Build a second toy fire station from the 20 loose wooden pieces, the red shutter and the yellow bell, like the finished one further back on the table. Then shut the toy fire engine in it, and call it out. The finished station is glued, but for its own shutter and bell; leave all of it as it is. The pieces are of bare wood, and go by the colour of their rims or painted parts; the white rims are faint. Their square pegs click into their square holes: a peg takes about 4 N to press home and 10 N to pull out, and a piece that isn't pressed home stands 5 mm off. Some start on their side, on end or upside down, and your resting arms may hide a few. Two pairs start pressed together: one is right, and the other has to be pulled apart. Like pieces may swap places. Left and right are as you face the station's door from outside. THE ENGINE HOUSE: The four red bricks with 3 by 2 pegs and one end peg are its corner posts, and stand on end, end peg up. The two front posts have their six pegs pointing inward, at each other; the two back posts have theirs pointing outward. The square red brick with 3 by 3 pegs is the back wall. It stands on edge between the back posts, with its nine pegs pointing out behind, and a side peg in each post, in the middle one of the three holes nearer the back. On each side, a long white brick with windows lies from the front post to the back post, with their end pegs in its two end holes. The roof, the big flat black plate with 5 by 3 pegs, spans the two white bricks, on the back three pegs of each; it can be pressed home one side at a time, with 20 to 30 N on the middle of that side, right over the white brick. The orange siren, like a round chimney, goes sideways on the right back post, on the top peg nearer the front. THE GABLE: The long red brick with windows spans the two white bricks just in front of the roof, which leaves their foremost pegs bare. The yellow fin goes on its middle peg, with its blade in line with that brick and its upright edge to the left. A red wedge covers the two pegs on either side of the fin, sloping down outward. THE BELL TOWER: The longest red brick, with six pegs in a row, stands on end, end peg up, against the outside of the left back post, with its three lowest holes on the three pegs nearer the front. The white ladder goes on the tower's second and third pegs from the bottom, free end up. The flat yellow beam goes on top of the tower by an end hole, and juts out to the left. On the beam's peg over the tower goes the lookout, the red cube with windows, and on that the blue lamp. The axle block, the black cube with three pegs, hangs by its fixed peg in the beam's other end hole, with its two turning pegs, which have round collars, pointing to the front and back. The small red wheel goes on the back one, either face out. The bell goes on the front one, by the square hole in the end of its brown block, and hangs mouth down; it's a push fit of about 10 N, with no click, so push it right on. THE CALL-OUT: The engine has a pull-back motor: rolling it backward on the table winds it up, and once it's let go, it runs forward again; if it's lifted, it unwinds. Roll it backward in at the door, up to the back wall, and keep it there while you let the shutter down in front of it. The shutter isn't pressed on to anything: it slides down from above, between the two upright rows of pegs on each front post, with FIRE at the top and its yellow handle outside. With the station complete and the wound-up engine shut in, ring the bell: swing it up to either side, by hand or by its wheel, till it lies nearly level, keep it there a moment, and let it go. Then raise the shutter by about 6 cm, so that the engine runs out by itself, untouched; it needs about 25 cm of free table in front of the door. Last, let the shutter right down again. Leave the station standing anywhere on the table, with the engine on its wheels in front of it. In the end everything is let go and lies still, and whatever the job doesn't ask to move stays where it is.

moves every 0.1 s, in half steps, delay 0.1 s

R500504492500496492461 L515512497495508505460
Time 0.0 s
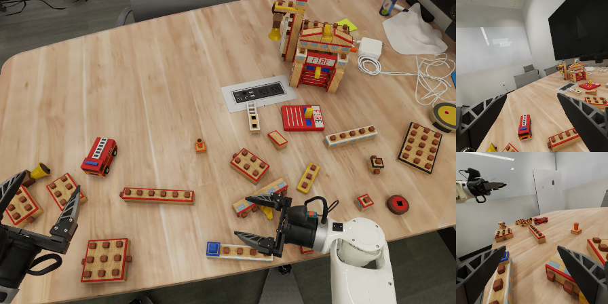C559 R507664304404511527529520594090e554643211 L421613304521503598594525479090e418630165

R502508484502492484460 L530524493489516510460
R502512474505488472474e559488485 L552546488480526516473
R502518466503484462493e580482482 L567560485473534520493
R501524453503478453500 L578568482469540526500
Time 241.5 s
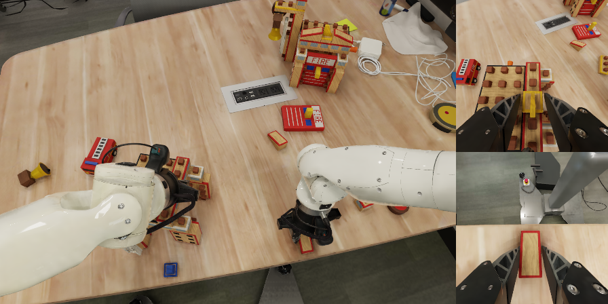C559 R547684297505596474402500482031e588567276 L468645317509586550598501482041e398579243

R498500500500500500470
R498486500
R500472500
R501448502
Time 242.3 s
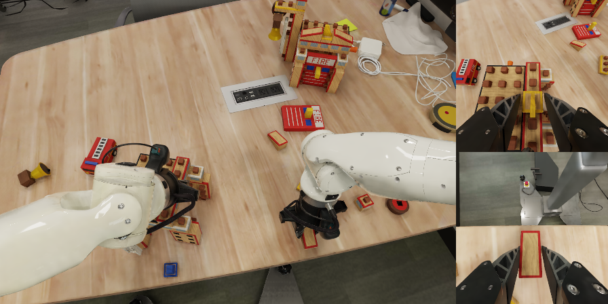C559 R547672297504597474402500482031e591562273 L468645317509586550598501482041e398579243

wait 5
R481490502500502500490 L499488494
R460480503500504500490 L499476487
R430464508502508500490 L494456480
R411456510502510500490 L492444473
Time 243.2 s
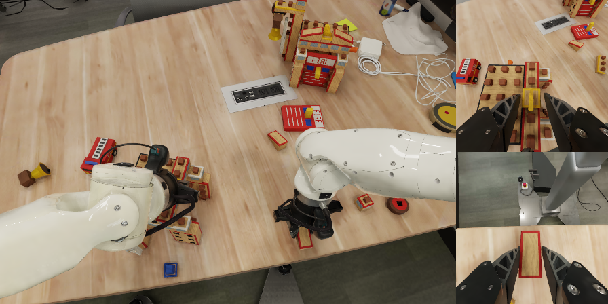C559 R541670297504596473401500485031e588560275 L468642314509586550598500482041e397577242

R392446513502510500490 L489422479
R383440515502514500490 L485406484
R377436516502514500490e433486529 L439428490
R379438516502514500490e432494525 L394460489
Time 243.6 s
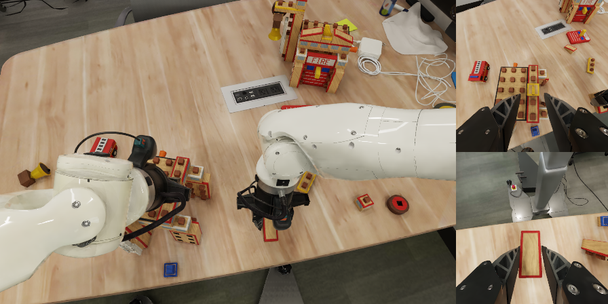C559 R520659298502596473400500496032e575554281 L465627310509586550598500481041e393572237

R374442511501514502490 L367486487
R375440513502514500490 L370492485
R377438514502514500490 L368502483e462520400
R377438516502514500490e415498511 L368506483
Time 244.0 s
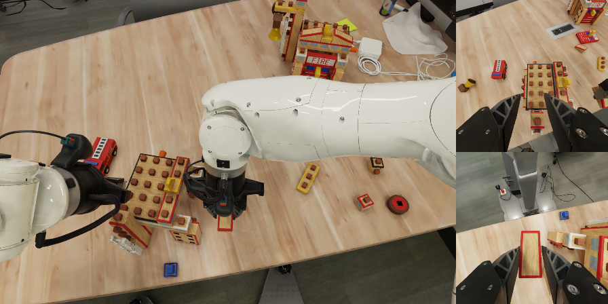C559 R495647301499596473400501507032e559551285 L440624307509586551598501481041e383572218

R386444514501512502490e420502508 L378518485
R391450507500512502490 L390528488
R416472509500510500490 L413532487
R431494506501508502490 L427528489
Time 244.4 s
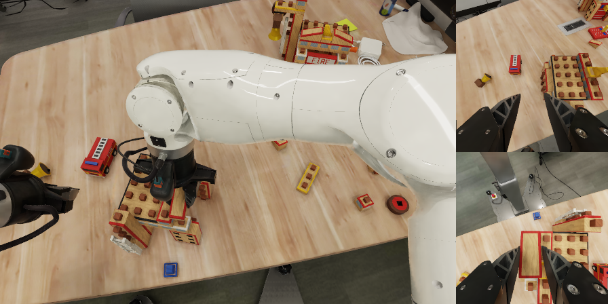C559 R473636303496597474401500516032e543551286 L418628305509586551598501481041e379575203

R464516504 L450520492
R484524498 L465514494
R498518500 L482508496
R498508500 L491506496
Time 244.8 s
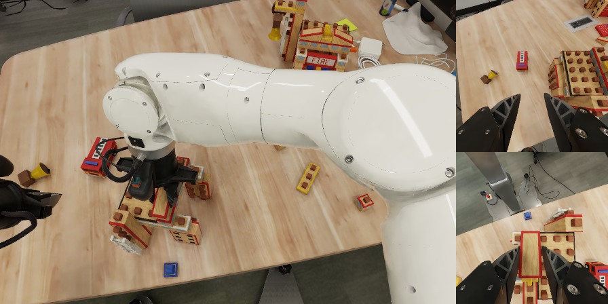C559 R466638303495597475402500519032e537553286 L409631304509586551598501481041e378575198

L497504497
L497502497
L497502497
L497502497
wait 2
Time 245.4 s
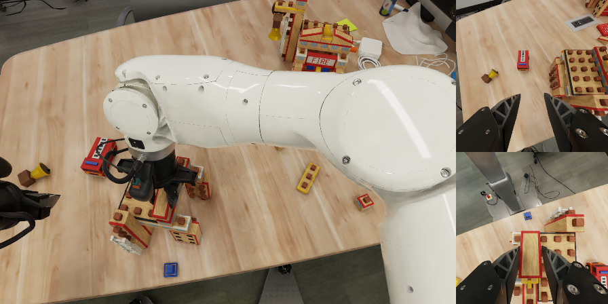C559 R466638303495597475402500519032e537553286 L408631304509586551598501482041e378575197

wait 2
R503502503
R505506505
R505506503
R504504501
R502504500
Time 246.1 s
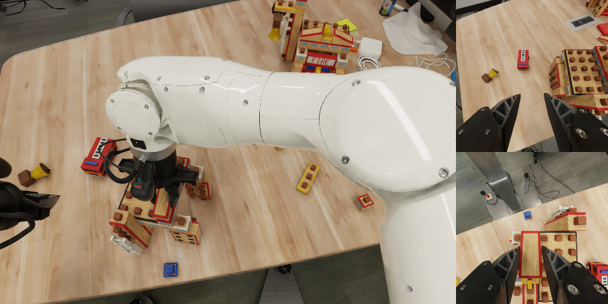C559 R466639304495597475402499519032e536553286 L408631303509586550598501482041e378575197

R502504500e491488496
R502504500e489486495
R503502503
R501504502
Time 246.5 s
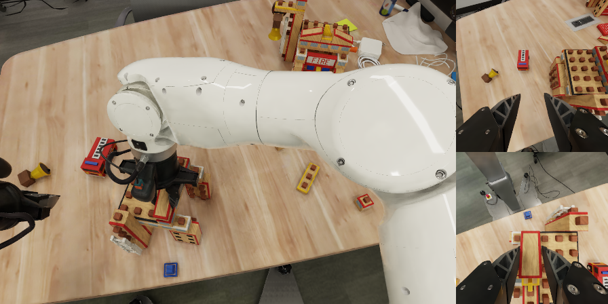C559 R467640304495597475402500519032e536552286 L408631303509586550598501482041e378575197

R500504500
hold
R502504499
R502504500
R502504499e491492496
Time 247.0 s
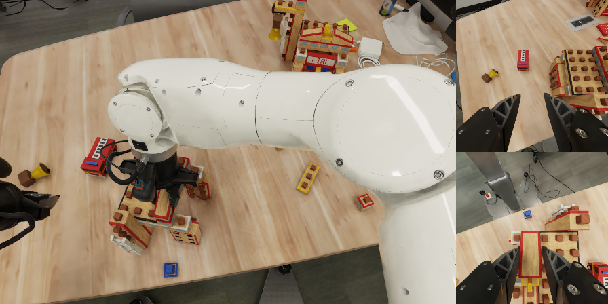C559 R466641304494597475402499519032e535552286 L408631303509586550598501482041e378575197

R502504500e491490496
R502502500
hold
hold
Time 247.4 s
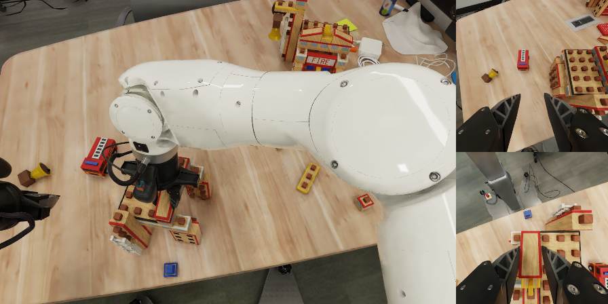C559 R467642304495597475402500519032e534551285 L408631303509586550598501482041e378575197

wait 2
R500502500
R500504500
R500506500
R502508500
R502508500
R502508500
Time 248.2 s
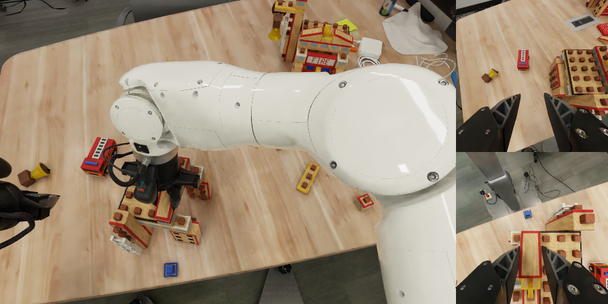C559 R467643304495597475402499519032e534551286 L408631303509586550598501482041e378575197

R502510500
R504510501
R504512501
R504512501
